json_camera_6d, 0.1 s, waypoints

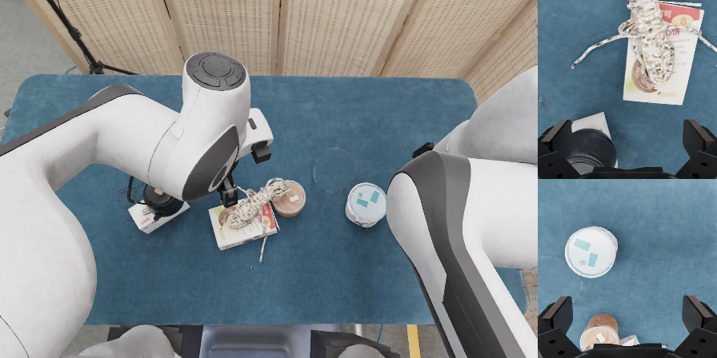R 247 40 566, -1 34 94, -11 93 -34, 85. L -105 5 673, -14 40 91, 40 86 -32, 85. Camera 850, 1 -35 -94
{"right": {"position": [0.247, 0.040, 0.566], "rotation": [0.994, 0.106, -0.025, -0.108, 0.933, -0.344], "gripper": 0.085}, "left": {"position": [-0.105, 0.005, 0.673], "rotation": [0.907, -0.317, 0.278, 0.399, 0.859, -0.321], "gripper": 0.085}}

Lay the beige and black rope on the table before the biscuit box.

{"right": {"position": [0.247, 0.040, 0.566], "rotation": [0.994, 0.106, -0.025, -0.108, 0.933, -0.344], "gripper": 0.085}, "left": {"position": [-0.061, 0.002, 0.714], "rotation": [0.833, -0.414, 0.366, 0.527, 0.796, -0.299], "gripper": 0.085}}
